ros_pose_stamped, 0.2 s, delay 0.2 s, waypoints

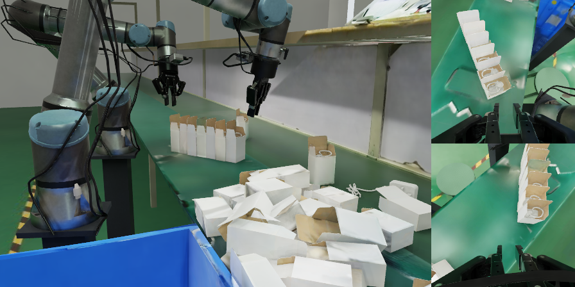R 473 31 190, -19 16 -97, 53 85 4, 26. L 205 356 182, 5 -37 -93, -87 -47 14, 26. Camera 274 -1121 364, 7 97 -23, 100 -7 0
right_pose: {position: {x: 0.4726, y: 0.0311, z: 0.1904}, orientation: {x: -0.269, y: -0.955, z: -0.054, w: 0.114}}
right_gripper: {position: 0.0260}
left_pose: {position: {x: 0.2051, y: 0.3564, z: 0.1816}, orientation: {x: 0.849, y: -0.492, z: 0.115, w: 0.152}}
left_gripper: {position: 0.0263}

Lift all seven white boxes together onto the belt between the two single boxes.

right_pose: {position: {x: 0.4904, y: 0.1071, z: 0.1280}, orientation: {x: -0.316, y: -0.928, z: -0.064, w: 0.188}}
right_gripper: {position: 0.0261}
left_pose: {position: {x: 0.1777, y: 0.3546, z: 0.1276}, orientation: {x: 0.923, y: -0.284, z: 0.130, w: 0.225}}
left_gripper: {position: 0.0265}
